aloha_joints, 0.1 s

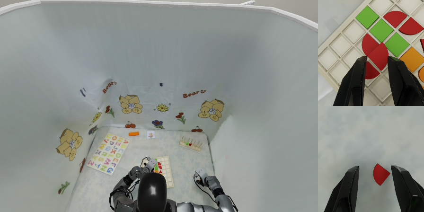R joints -4 -84 17 -3 47 28 37, 207 -304 38, 29 24 -93, 61 -79 -2, 37. L joints -42 31 -31 -18 -72 75 41, 277 41 36, 49 -28 -83, -61 -79 -9, 24. Camera -47 -3 1096, 66 1 -75, 3 -100 2
[-0.734, 0.549, -0.542, -0.316, -1.253, 1.313, 0.720, 0.29, -0.078, -1.462, 0.303, -0.045, 0.821, 0.492, 0.638, 0.46]

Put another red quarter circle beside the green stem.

[-0.725, 0.501, -0.533, -0.304, -1.287, 1.310, 0.806, 0.22, -0.053, -1.474, 0.301, -0.001, 0.815, 0.473, 0.651, 0.46]
